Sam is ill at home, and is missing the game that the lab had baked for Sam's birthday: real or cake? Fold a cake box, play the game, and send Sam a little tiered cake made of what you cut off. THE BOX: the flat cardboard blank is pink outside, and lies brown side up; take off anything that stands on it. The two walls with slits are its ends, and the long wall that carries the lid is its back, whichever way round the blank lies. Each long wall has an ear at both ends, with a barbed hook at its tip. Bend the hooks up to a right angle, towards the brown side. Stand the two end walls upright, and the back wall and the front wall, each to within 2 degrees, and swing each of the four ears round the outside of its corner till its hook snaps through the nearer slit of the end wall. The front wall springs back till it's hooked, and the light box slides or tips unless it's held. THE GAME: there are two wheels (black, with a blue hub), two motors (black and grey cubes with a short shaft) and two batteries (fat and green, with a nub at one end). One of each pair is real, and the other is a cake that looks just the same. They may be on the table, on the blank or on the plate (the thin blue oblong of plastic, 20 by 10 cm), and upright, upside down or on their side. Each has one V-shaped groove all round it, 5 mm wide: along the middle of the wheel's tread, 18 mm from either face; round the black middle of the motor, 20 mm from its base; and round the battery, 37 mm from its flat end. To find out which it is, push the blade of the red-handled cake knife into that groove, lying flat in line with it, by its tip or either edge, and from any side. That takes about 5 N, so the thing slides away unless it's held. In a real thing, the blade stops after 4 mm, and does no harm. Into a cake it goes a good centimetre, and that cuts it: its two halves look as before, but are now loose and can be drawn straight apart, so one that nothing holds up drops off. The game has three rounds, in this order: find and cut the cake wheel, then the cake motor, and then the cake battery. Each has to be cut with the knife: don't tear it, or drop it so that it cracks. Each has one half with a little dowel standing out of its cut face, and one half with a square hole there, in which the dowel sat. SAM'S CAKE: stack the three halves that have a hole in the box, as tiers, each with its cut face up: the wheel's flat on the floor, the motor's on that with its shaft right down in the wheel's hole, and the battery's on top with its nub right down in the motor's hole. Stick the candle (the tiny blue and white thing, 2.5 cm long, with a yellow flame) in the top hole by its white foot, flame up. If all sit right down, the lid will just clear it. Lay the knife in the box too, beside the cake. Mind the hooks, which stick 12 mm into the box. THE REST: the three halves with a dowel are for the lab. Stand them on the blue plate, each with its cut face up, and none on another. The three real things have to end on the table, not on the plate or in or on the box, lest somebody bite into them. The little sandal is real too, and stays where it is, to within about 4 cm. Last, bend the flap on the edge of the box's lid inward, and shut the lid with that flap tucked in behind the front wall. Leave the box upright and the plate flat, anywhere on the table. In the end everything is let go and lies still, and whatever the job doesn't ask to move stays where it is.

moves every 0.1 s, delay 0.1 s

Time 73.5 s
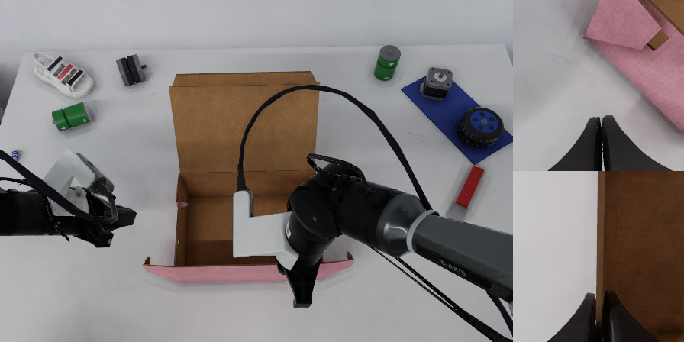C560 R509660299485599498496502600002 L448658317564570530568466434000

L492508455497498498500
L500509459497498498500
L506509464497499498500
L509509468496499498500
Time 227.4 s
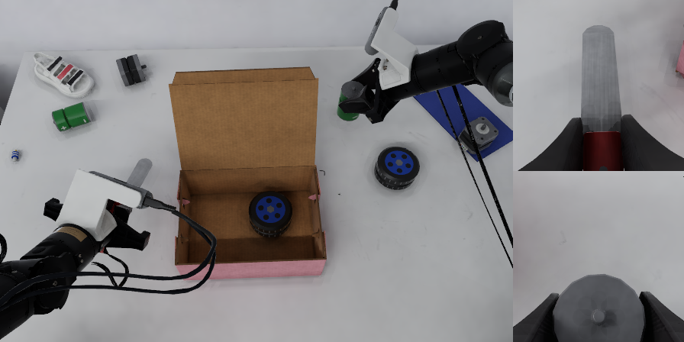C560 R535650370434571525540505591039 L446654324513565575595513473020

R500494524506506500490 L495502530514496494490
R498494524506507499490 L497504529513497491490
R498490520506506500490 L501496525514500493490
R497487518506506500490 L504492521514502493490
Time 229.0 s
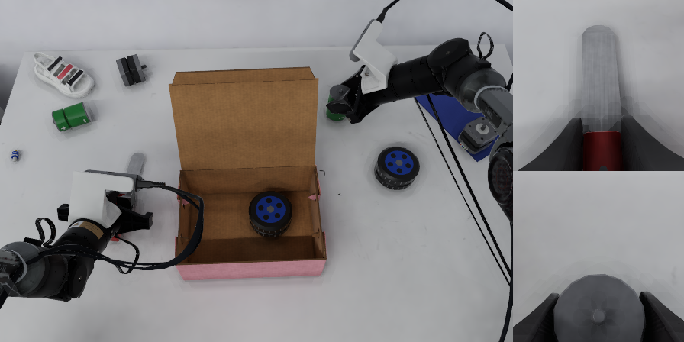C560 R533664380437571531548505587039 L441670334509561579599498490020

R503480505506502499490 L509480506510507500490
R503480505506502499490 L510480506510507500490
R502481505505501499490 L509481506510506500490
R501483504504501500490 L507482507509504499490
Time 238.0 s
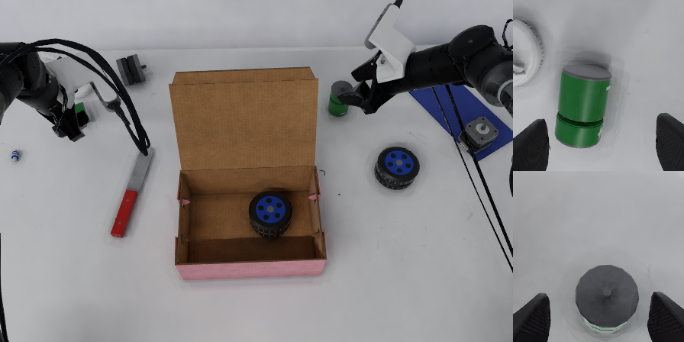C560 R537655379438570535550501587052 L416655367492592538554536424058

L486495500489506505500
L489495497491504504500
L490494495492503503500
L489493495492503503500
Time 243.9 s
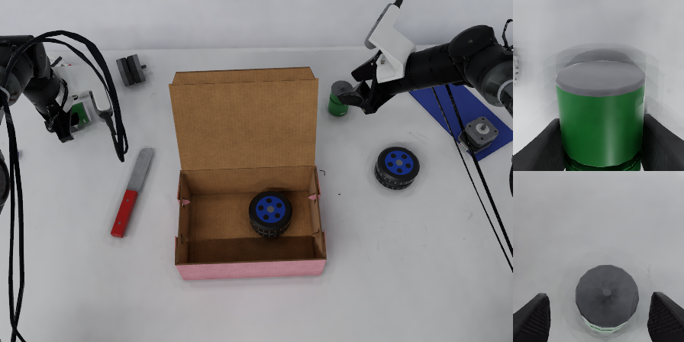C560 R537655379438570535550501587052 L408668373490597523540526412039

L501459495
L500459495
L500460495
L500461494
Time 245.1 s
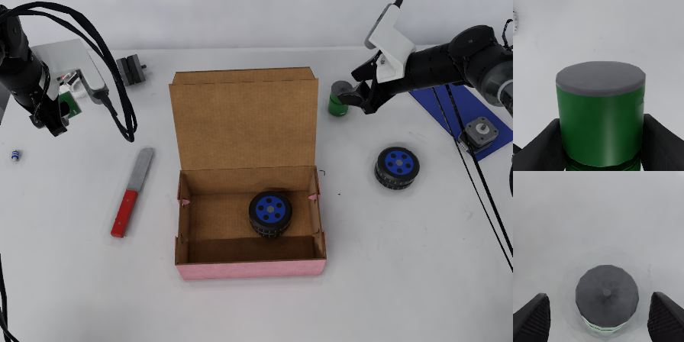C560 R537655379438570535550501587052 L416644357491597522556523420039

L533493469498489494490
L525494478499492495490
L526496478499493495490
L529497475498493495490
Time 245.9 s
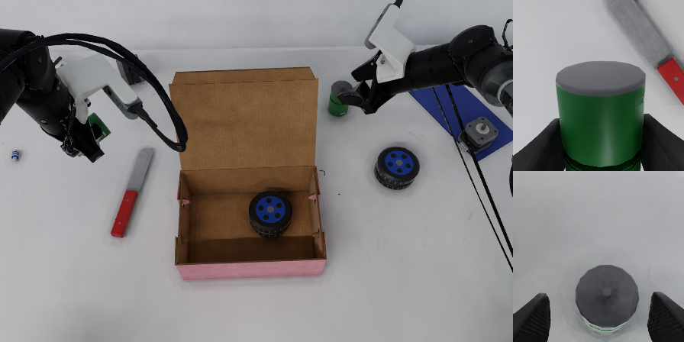C560 R537655379438570535550501587052 L433639341496598521569518430039

L536501473498493494490
L527502481498494495490
L528502482498495495490
L531503480498495495490
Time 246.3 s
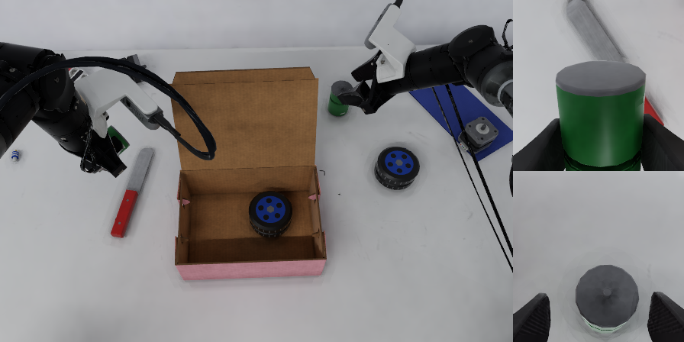C560 R537655379438570535550501587052 L442637333499598521574515434039

L537503475498495495490
L528504483498496496490
L529504484497496496490
L532505482497497495490
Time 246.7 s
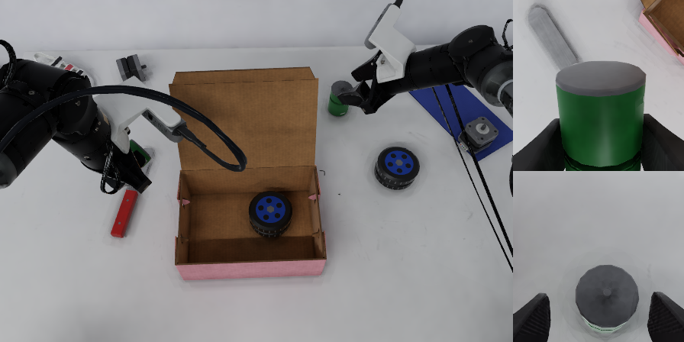C560 R537655379438570535550501587052 L451636327502598521577512437039

L538505477497496494490
L529505483497497496490
L530505484496497496490
L533506482496497496490
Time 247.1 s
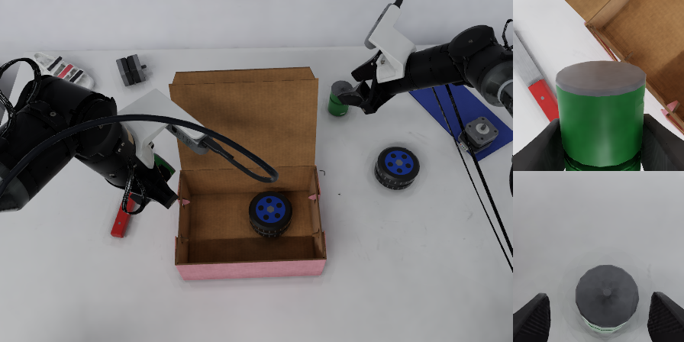C560 R537655379438570535550501587052 L461635321506598521579508439039

L539507477495497495490
L529507483496497497490
L530507484496497497490
L533507482495497496490
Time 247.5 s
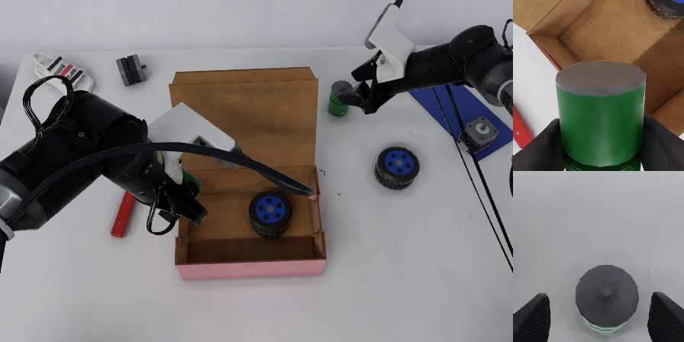C560 R537655379438570535550501587052 L471635314510598519580503440039

L539508479495497496490
L530507485495497497490
L531508486495497497490
L536509485495496497490
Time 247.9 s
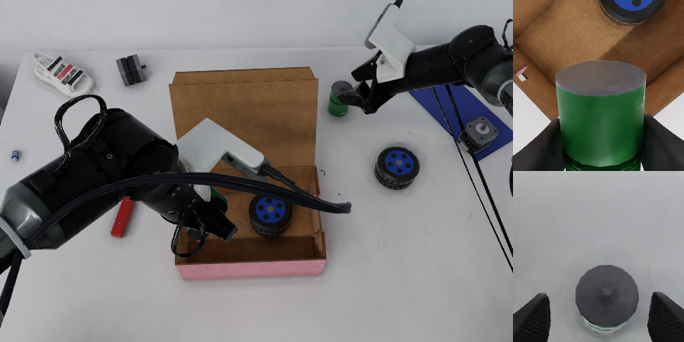C560 R537655379438570535550501587052 L480636308514598517581499442039

L543509482494496497490
L533508487495497498490
L533509488495496498490
L537510486494495498490
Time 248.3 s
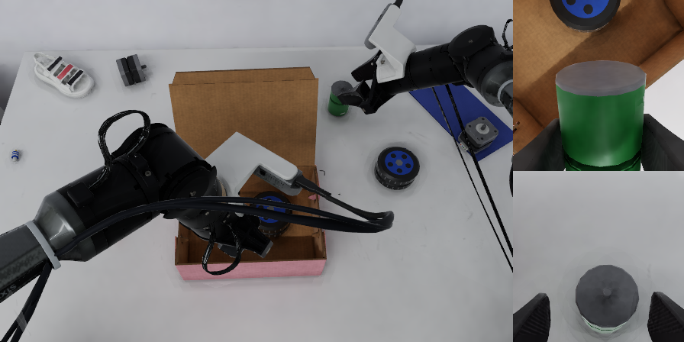C560 R537655379438570535550501587052 L490636303516598514583494444039

L543510483494494497490
L533509487495496498490
L533509487495495498490
L537510486494494498490
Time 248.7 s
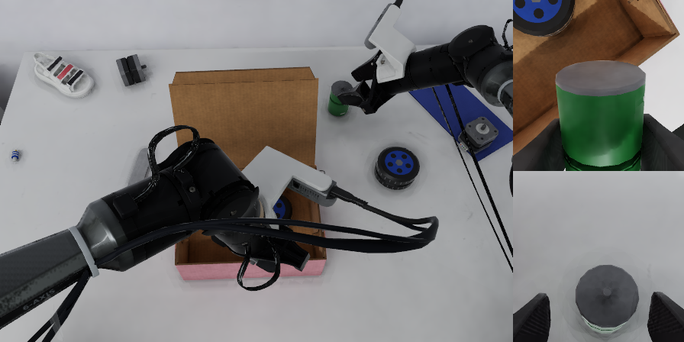C560 R537655379438570535550501587052 L501638298519598511585490449039

L544511483494493498490
L533510487495495498490
L534511488495494498490
L537511488495493498490
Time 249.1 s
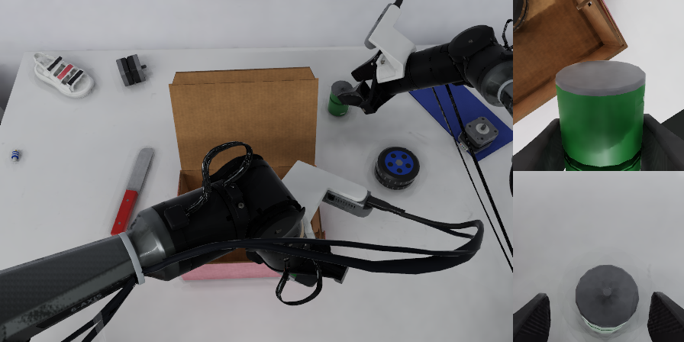C560 R537655379438570535550501587052 L511640294520598508588486454039

L544512485494491497490
L533510488495493498490
L533511489495492498490
L537513490494491497490
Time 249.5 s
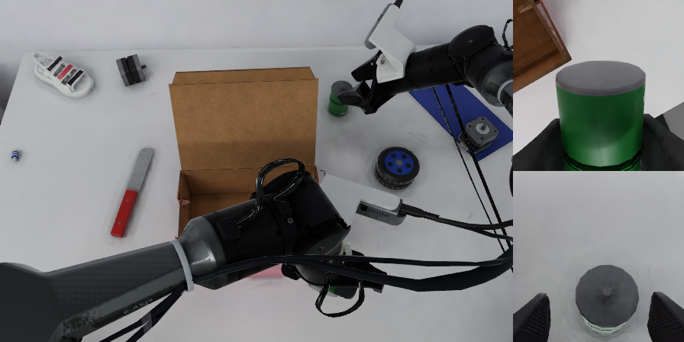C560 R537655379438570535550501587052 L522643290521597506591482462039

L543515489494489497490
L532511491495492498490
L532513493495491498490
L535515495495489497490
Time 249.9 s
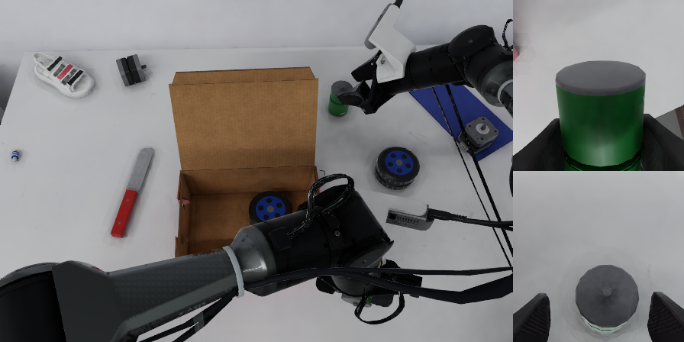C560 R537655379438570535550501587052 L533648288523597504594479472039

L540518495494487497490
L529513495495490497490
L525513498495490497490
L522512502496489497490
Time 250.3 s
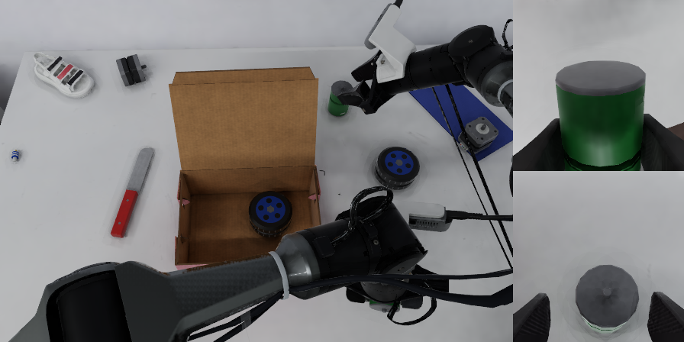C560 R537655379438570535550501587052 L542655288523597502596477484039

L523512503496489497490
L517507501497492498490
L514504501497494498490
L513502501497494498490
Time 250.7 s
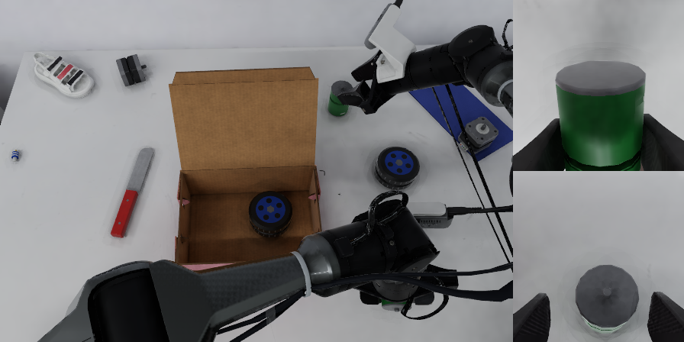C560 R537655379438570535550501587052 L548660290524597502597476494039

L512502501497494498490
L508501500498495498490
L505501499498497499490
L504500499
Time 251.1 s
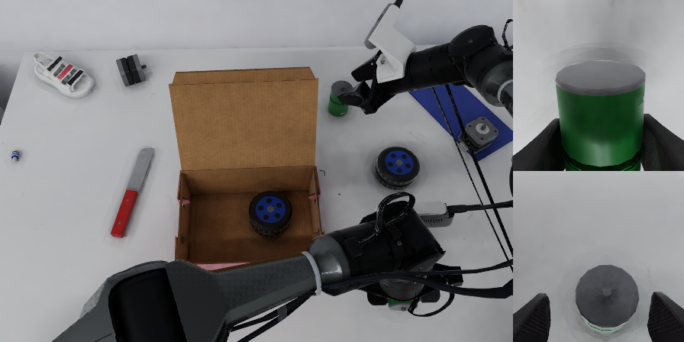C560 R537655379438570535550501587052 L550663290524597501597476500039

L504501499
L505502499
L504502499
L503501499
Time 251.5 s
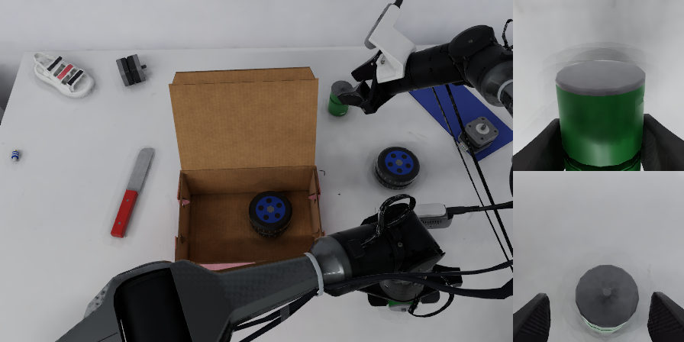C560 R537655379438570535550501587052 L551665291524597501597476500039

L502499498
L501497498
L501496498
L502496498
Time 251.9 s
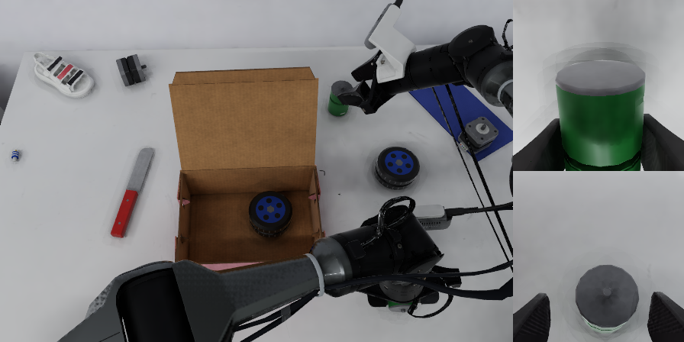C560 R537655379438570535550501587052 L551666291524597501597476501039

L502495498
L502495499
L502496499
L501496500
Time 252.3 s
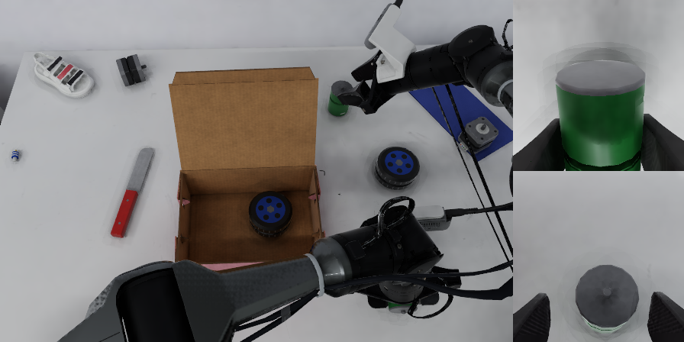C560 R537655379438570535550501587052 L551666290524597500597476501039

L501496500
L501496500
L501497500
L501498500
hold
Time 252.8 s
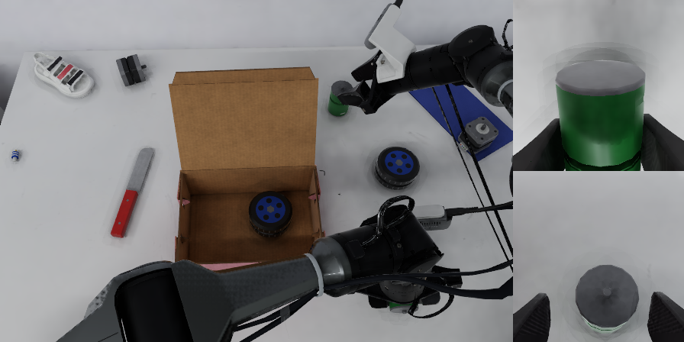C560 R537655379438570535550501587052 L551665290525597501597475501039

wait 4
L499503500
L499506500
L499509499
L499512499
L499512499
L499511499
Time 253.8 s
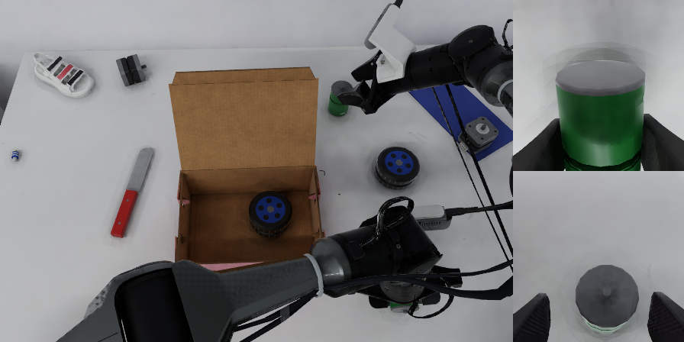C560 R537655379438570535550501587052 L551666290526597501597474502039

L499511499
L499512499
L498512499
L498511498
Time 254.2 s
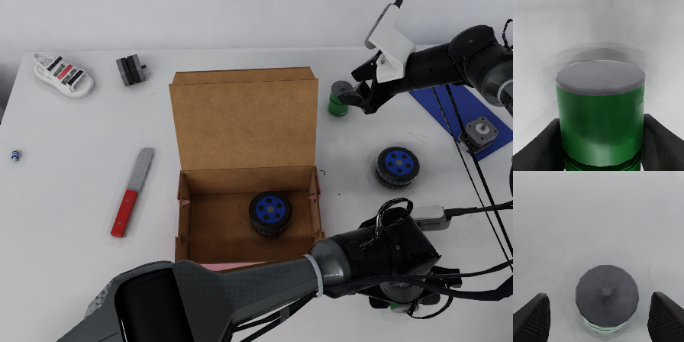C560 R537655379438570535550501587052 L552666290526596501596473502039

L498510498500500501515
L498509499500500501515
L498509499500501501512
L498508498
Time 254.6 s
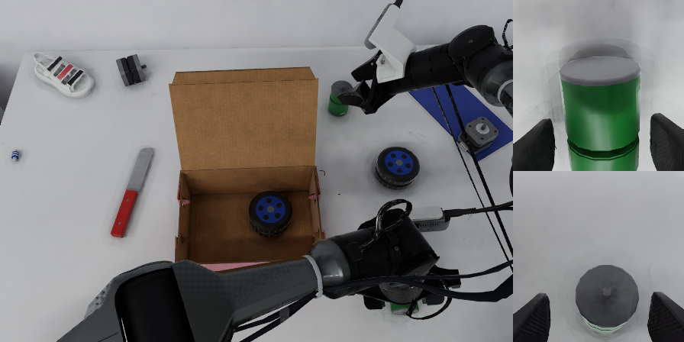C560 R537655379438570535550501587052 L552667290527596501596473502052

L498507498
L499506499
L499505499
L499504499
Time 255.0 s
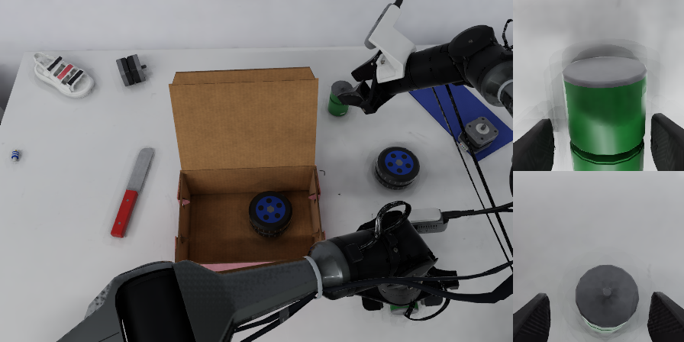C560 R537655379438570535550501587052 L551668290526596501596474502053

R497489503503495495500 L500502499
R493477507506489490500
R490471498508485486500 L498489499
R489473486508483485500 L496477500
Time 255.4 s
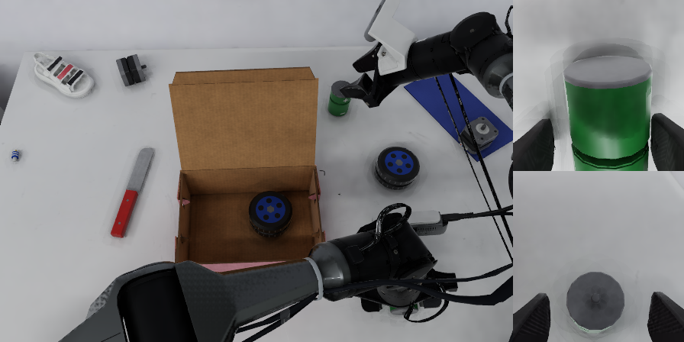C560 R538650381440572535543493590052 L551669290526597501597474501053

R490482474508483484500 L494468500
R492484469509482484500 L494460500
R495489465510482484500 L486460505503501497500
R498494464510483484500 L478463509506502495500
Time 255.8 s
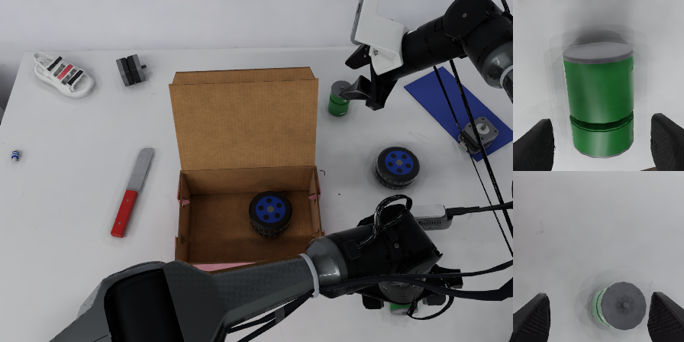C560 R535642372446579529522480596052 L550661289526596501596474500053

R500499468508485485500 L470467513509503494500
R500501476508487487500 L467470518511503492500
R501503480508489488500 L467471519513504491500
R501505489506493491500 L477479516510503493500
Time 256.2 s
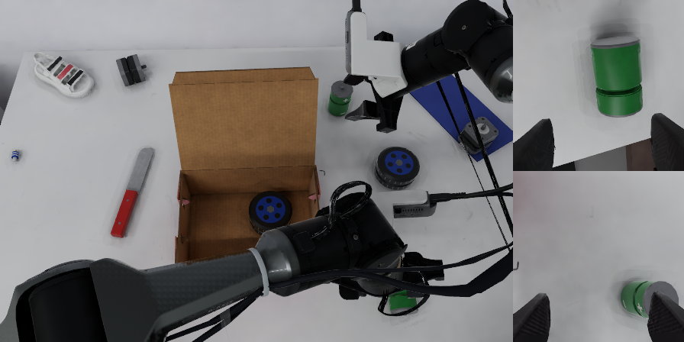C560 R534639360453584525501472596052 L541651291533594506594467495053

R502506489506493491500 L477482517511502494500
R502506487507492490500 L472483518512502494500
R503507483507490489500 L466481520514502493500
R502507490506492491500 L476486518511502494500
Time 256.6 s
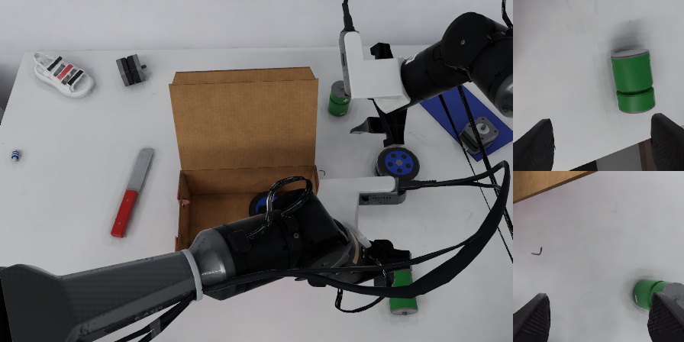C560 R535639353457587526489467594052 L531644294540591514592462488053

R502508490506492491500 L476488519512501494500
R503509487506491490500 L472489520514501494500
R503509484507490489500 L466488522516501493500
R503509490506492491500 L476490520513501495500
